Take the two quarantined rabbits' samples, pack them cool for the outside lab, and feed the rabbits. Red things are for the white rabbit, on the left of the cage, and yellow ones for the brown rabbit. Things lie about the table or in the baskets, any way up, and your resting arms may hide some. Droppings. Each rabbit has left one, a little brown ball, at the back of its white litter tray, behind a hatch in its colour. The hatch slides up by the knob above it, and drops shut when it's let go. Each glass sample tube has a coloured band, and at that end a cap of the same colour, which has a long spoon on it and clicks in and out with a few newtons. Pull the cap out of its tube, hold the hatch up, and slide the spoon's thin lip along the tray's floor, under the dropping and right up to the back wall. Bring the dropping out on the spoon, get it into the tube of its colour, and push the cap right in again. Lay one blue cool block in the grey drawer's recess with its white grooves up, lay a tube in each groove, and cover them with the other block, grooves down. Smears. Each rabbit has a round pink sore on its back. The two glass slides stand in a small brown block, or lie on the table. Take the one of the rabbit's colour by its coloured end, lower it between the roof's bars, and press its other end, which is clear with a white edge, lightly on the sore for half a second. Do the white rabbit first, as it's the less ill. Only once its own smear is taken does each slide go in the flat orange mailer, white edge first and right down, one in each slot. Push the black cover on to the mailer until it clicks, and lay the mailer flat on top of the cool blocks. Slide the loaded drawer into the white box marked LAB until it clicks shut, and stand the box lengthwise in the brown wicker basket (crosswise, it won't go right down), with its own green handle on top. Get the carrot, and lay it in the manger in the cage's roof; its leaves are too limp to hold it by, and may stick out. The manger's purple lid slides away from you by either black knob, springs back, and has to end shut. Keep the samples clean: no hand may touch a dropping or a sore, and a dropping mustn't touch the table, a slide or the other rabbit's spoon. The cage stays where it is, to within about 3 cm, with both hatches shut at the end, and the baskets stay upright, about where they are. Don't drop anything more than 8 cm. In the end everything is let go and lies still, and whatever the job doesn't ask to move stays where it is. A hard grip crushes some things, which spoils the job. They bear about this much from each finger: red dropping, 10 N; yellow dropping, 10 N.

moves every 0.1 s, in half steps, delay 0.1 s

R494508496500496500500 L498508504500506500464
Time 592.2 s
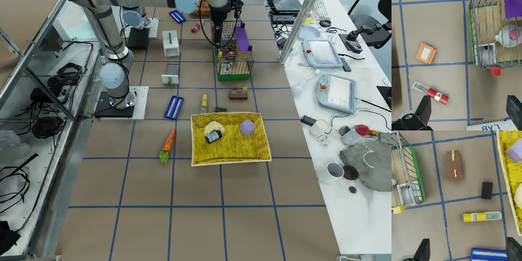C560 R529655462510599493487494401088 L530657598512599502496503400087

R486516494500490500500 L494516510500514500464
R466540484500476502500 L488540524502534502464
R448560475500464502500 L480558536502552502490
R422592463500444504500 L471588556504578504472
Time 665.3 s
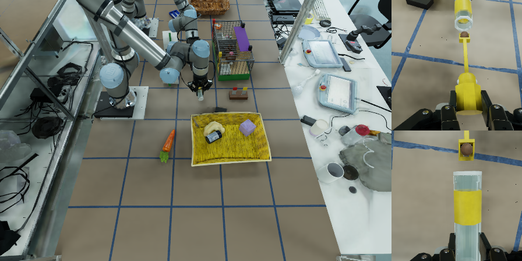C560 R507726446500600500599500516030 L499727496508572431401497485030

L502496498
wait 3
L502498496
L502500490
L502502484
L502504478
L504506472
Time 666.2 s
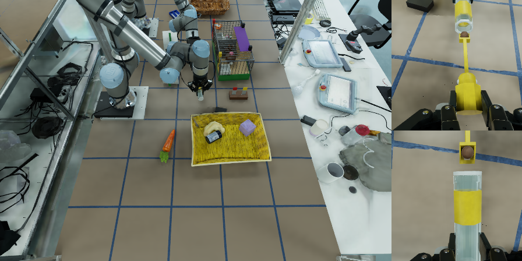C560 R507726446500600500599500516030 L499726494508572431401497486030

L506506466
L508506460
L507504450
L509504444
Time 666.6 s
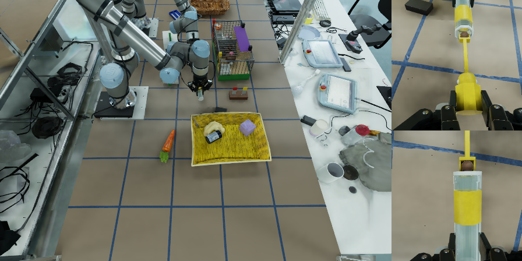C560 R507726446500600500599500516030 L500726490508572431401497486030

L509504436
L509506432
L509506430
L511506430
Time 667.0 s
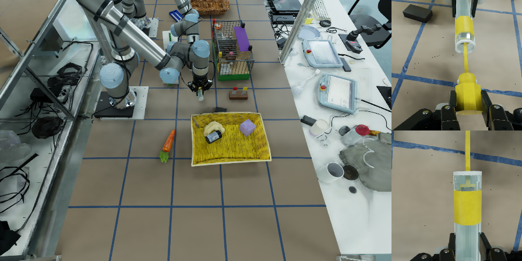C560 R507726446500600500599500516030 L501726483508572431401497486030

L509506438
L509506444
L507506456
L506506464
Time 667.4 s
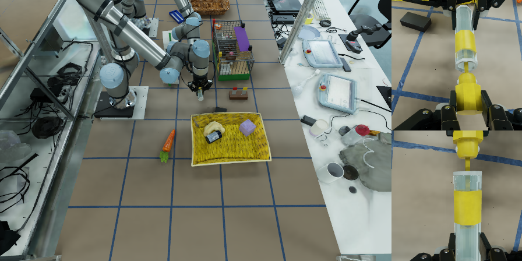C560 R507726446500600500599500516030 L502726475508572431401497486030

L504506470
L504506474
L504506476
L504504476
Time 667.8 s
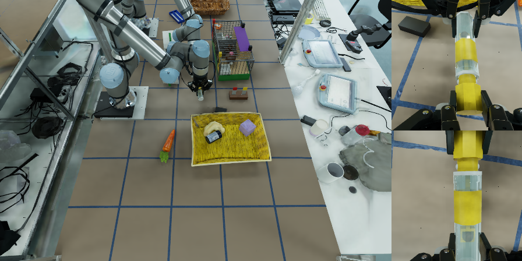C560 R507726446500600500599500516030 L503726471508572431401497486030

L502504482
L502504486
L500504490
L500506494
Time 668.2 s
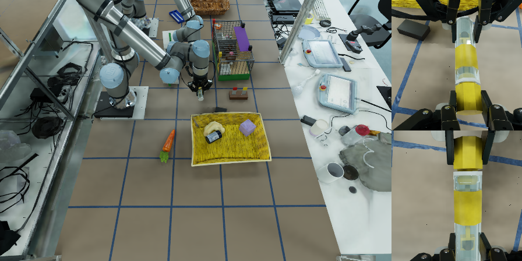C560 R507726446500600500599500516030 L503726469508572431401497486030

L500506498
L500506498
L500504500
hold
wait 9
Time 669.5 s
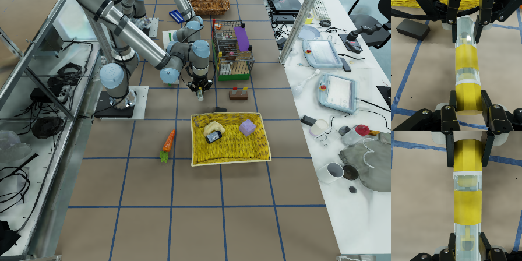C560 R507726446500600500599500516030 L503727468508572431401497485030

hold
L500500500500500498524
L500500500500500498524
L500496502500500498524
L498494504500500498524
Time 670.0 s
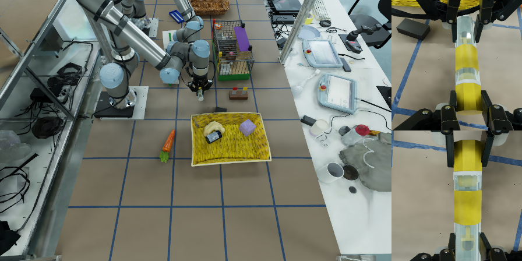C560 R507726446500600500599500516030 L503727468508572431401497485030

L496476524500500500524
L493460544500500500509
R496496506 L487444580502498500500
R490492512 L481434610504498502500
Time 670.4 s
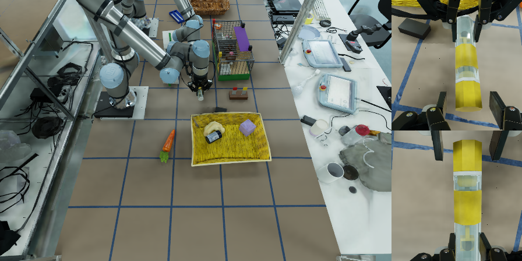C560 R507726446500600501599500516030 L503725470509572431401498485054

R476482530500504500490 L474444644508496504534
R463472546 L466456670512494504534
R443462573500508500490 L458474693518490506534
R425454593500510500490 L452488709520488506534
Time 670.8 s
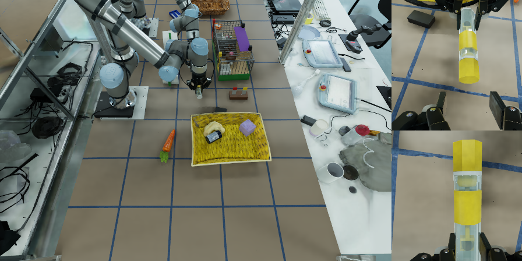C560 R505724449500600501599500515030 L500719486509574434401497483058

R411454611500512500490 L451500719524488508526
R403458623500514500490 L449506725524488508510
R398470631500516500490 L447508727524488510500
R394480637500516500490 L445510729524488510500
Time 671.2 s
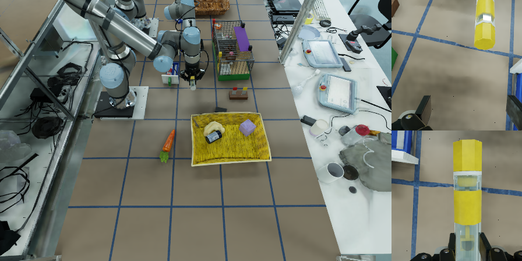C560 R495719462500600501599500510030 L495718512510581442403496478087

R394488641500516500490 L445510729524486510500
R392494643500516500490 L445512729524486508500
R392496643500514500490 L445512727526486508500
R392498643500514498490 L445512727526486508500
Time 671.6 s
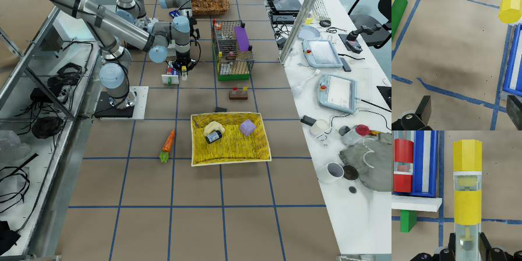C560 R483717479500600501600500504030 L489719540510586451404495472087

R402510627500514498490 L443512727526488510500
R411520611500512498490 L443512727524488510500
R433540577500510498490 L443512727524488510500
R451558549500506500490 L443512727524488510500
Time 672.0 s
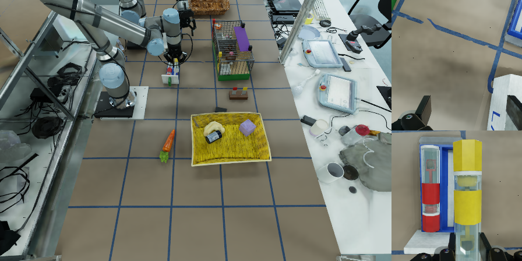C560 R471718495500600501600500498030 L483721567509592461406495466087

R470564522 L443512725524486510500
R482564504 L443512725524486510500
R492548498 L443512725524486510500
R496534496 L443512725524486510500
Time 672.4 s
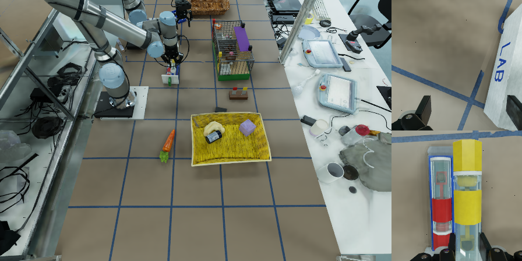C560 R466725499500600501600500496030 L477722595508595471408495460087

R498520496 L443512725524488510500
R500512496 L441512725524488510500
R500506498 L441512725524488510500
L441512725524488510500
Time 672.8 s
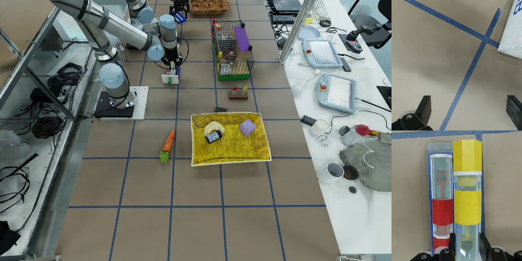C560 R465728499500600501600500496030 L471723622505598482411496455087

L443510721524486508500
L445510717524488508500
L450510693522488508500
L456508671520490508500
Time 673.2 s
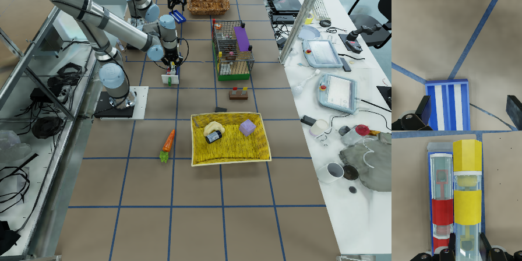C560 R465728498500600501600500496030 L465725649503600492414498450087

L468504628514492506500
L477502592510494504500
L485502558506496502500
L492500532
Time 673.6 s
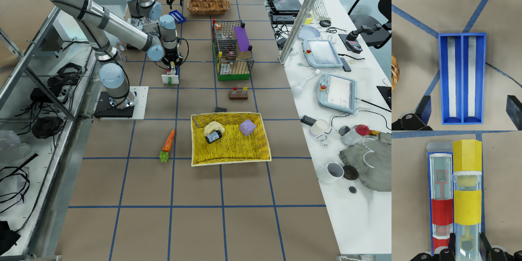C560 R466728498500600501600500496030 L461726666500600499415499447087

L496500518
L498500508
L500500504
hold
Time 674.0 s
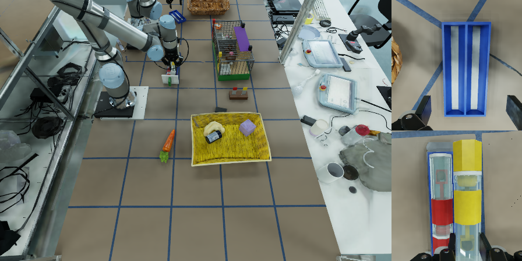C560 R466728498500600501600500496030 L460726669500600500416500446087

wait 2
R500504498494500500490 L500508500
R502510496488502500490 L498520500
R502518496482502500490 L498546500
R502526496478502500490 L496570498
R502530496482500500490 L498582498
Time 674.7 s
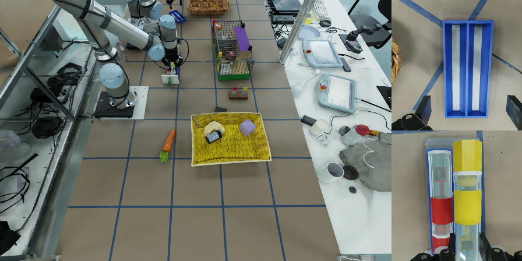C560 R465729498500600497600500496030 L460728669500600500416500446087

R502532498488500500490 L498588498
R502530500494500500490 L498580498
R502526500 L498570498
R500520500 L498550496
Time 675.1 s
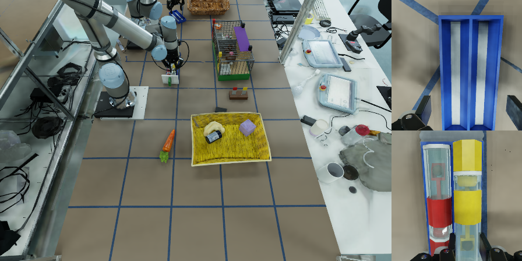C560 R466733497500600491600500496030 L460738670500600500416500446087

R500514500 L498532496
R500508500500500500514 L498518496
R500504500500500500508 L498510498
R500502500500500500508 L498506498500500500460
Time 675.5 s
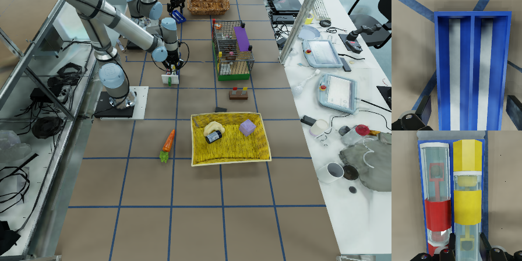C560 R466735497500600490600500496030 L460743669500600500416500446087

R500500500500500500508 L500502498500500500460
R500500500500500500507 L500500498500500500460
hold
L500500498500500500460
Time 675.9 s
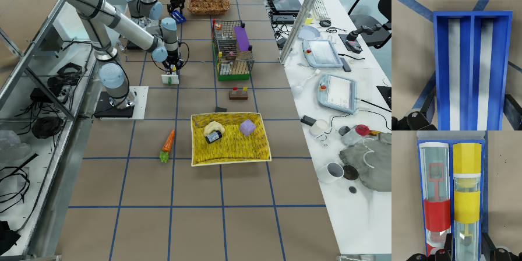C560 R466735497500600490600500496038 L460743669500600500416500446077

L500500498500500500460
L500500498500500500460
R500488500 L500488498498500500460
R500476500 L500478496
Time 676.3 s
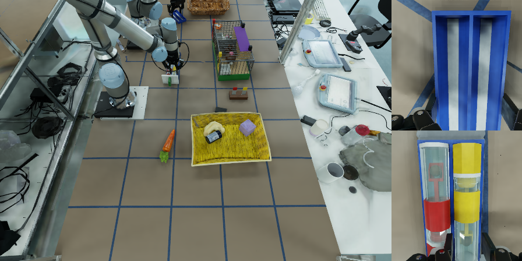C560 R466735497500600490600500496038 L460743669500600500416500446073

R502446510504502498500 L506452482488506500490
R506416520508502496500 L512428470480510500490
R511398546520506492500 L523410440460520500490
R515386572532510490500 L531398412444526501490
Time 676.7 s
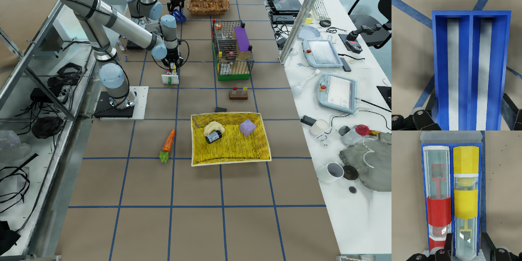C560 R466730498500600492600500495038 L460739667499600496415497448073

R521388610550516483540 L543394377422536499490
R528390642566520479540 L550392349406544499490
R534396668580524475540 L556392331392550499490
R540398686588528471540 L560392321384552499490
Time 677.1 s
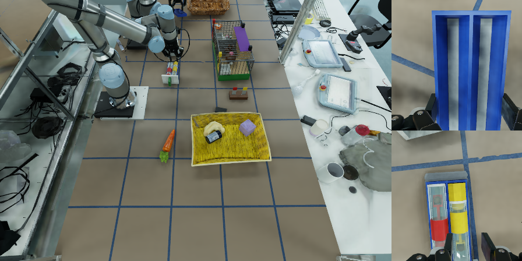C560 R468717510506599510599495489043 L465727654496594467409484463073

R540402696594528469539 L562392315380554501490
R540402702596530469523 L564392315380554501490
R538402704598528469509 L564392315380554501490
R536402704598528469510 L566392317380554501490
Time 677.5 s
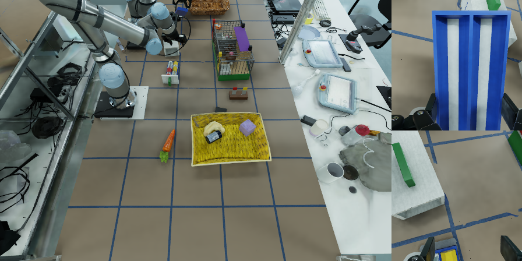C560 R474706533522587544596489473081 L472715632483568428404473497073

R534402704598528469500 L564394319378554501490
R532402704598528469500 L564394321378554503490
R530406696596526471500 L560402335388550503490
R528408690594526471500 L558410347396544503490
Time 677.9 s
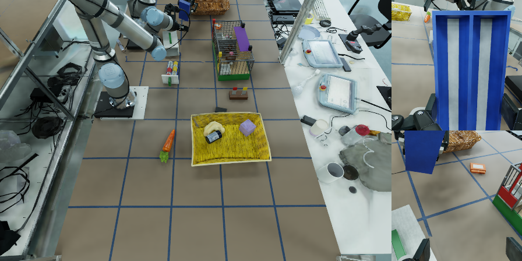C560 R479695557539561569590490458088 L479703609463525411408480533073

R524420666584522475500 L549428375416536503490
R518432642572520477500 L541442400432528503490
R509452600552514485500 L527460432454520503490
R505468568536508490500 L517474456470512502490
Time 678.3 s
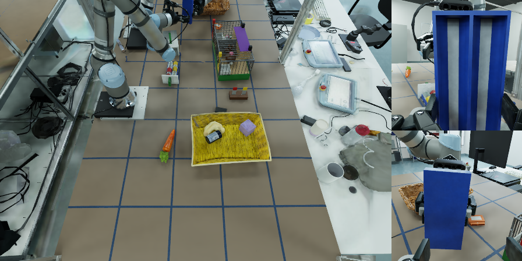C560 R483685577552530580584496447088 L485693593448491415415495553073

R502482540522504494500 L512484476482506500490
R500490522512502496500 L506492488490502500490
R500494512506502498500 L504494494
R500496506 L502496498
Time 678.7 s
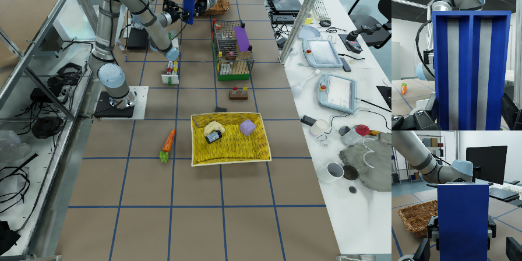C560 R484682583555519581583500444088 L487691589445483418417500556073

R500498504
hold
hold
hold
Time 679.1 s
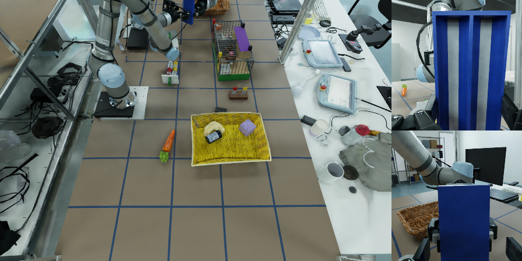C560 R484682584556518581583500444088 L487691589445482418417500556073

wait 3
R504500508
R510502516
R520506532
R531512546498498500500
R535514552
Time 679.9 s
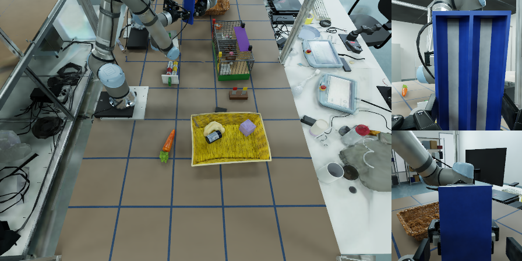C560 R485682586556518581583500444088 L487691589445482418417500556073

R537514556
R531512546
R522508534
R514506522
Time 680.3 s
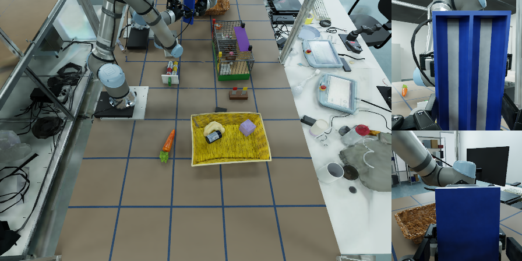C560 R489683592555518582583500444088 L487691589445482418417500556073

R508504512
R504504506500500500460
R502502502500500500460
R502502502500500500460
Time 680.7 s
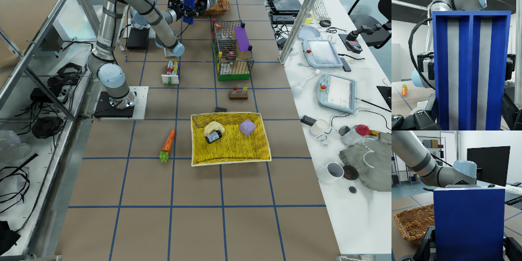C560 R490684594555518582583500444088 L487691589445482418417500556073

hold
R500500500500500500460
R500500500498500500460
R500502500498500500460
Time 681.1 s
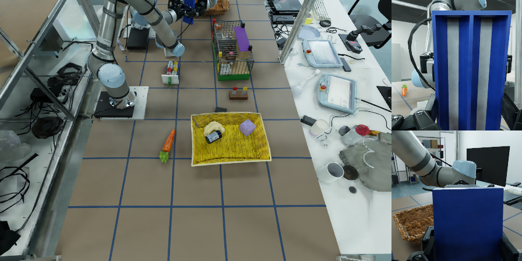C560 R491684594555518582583500444073 L487691589445482418417500556073

R500502500498500500460
L500500498500500500515
L500500498500500500515
L502500502500500500515
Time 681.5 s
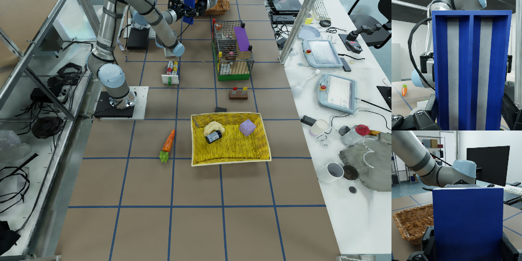C560 R491684594555518581583500444073 L487691589445483418417501556073

L504500504500500500515
L522510524508500496515
L541520544516500492500
R496506484492498504490 L567538571534498482500
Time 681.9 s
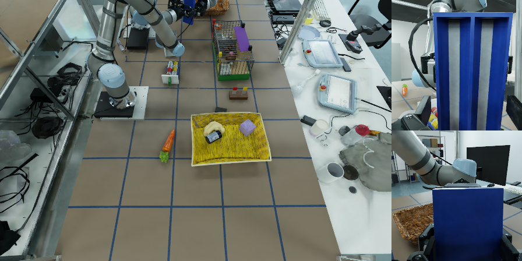C560 R491684594555518581583499444073 L488691590445483418417500556087

R494514468486496506490 L589554589550498471500
R487532434470490510490 L609572601571496457500
R483548406456484515490 L625582609589494447500
R474570368440478521490 L635590610603494437500
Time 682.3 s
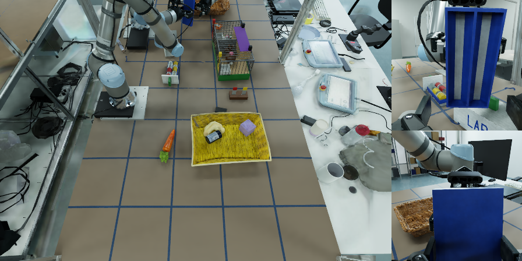C560 R490686591553525581584498446073 L497698599445505417417499555087

R466584338426474525490 L643594614613492433500
R460596316416470529490 L649594616617492429500
R456604303410468531490 L653592616619490429500
R452606295408468533490 L653590616621490427500
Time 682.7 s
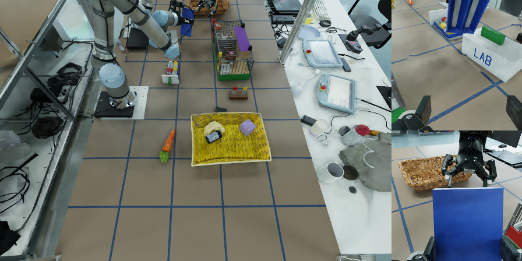C560 R487696573542552574589491456073 L513710612454555430415497553087

R450608291406466533490 L653588616621490427500
R449608287406466535490 L643580608611490431500
R449606285404466535490 L633570598603490437500
R452602291406468533490 L609554581583492447500
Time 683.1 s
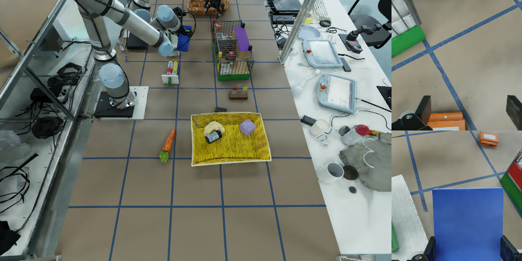C560 R482709549524582551595489472073 L530722626478592466413497549087

R456594297410468531490 L587542563567494457500
R462580322422472527490 L557526543546496471500
R468568346432476525490 L534518526528498482500
R477548386450482519490 L518510514516498490500
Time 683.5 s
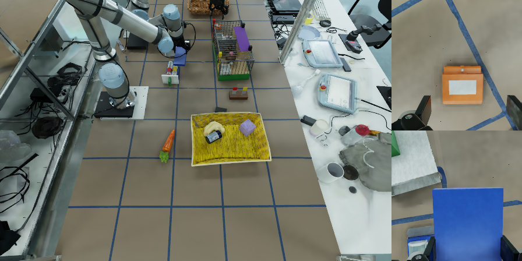C560 R477721525508598519599494488073 L542727634497600495411499546087

R485536420464488512490 L508506508508500496500
R491522450478492508490 L504504504
R496512472488496504490 L502502502
R498506486494498502490
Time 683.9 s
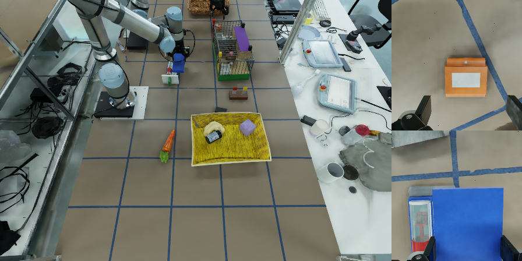C560 R475726513501600503600499495073 L543728635500600500411500546087

R500504492
R500502496
hold
hold
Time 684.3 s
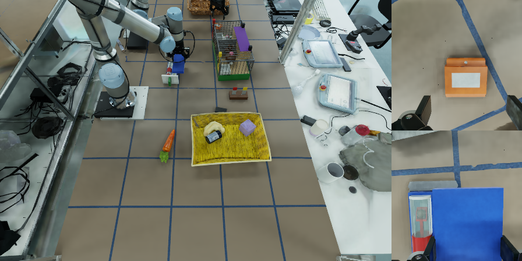C560 R474726512501600501600499495073 L543728635500600500411500546087

hold
R492504498 L500512500
R484508496 L500522500
R460516494 L500544500
R440522493 L498564500
R430528493 L496576500
R428532491 L496582500
